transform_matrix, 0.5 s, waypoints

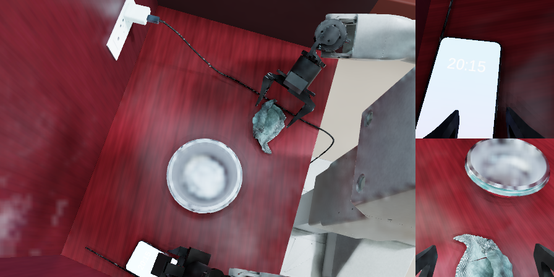R 284 -112 111, 33 78 -54, 93 -36 6, 88. L 432 287 22, 71 -6 -71, -7 -100 1, 44. Camera 355 227 835, 9 -30 -95, -96 -27 0
right matrix: 0.147 0.933 0.330 0.284 0.521 -0.356 0.776 -0.112 0.841 0.058 -0.538 0.111; gripper: 0.088
left matrix: 0.704 -0.074 0.706 0.432 -0.048 -0.997 -0.057 0.287 0.708 0.006 -0.706 0.022; gripper: 0.044

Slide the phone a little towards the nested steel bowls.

right matrix: 0.201 0.918 0.342 0.279 0.489 -0.396 0.777 -0.128 0.849 0.011 -0.528 0.104; gripper: 0.090
left matrix: 0.715 -0.073 0.695 0.434 -0.048 -0.997 -0.055 0.287 0.697 0.006 -0.717 0.015; gripper: 0.045
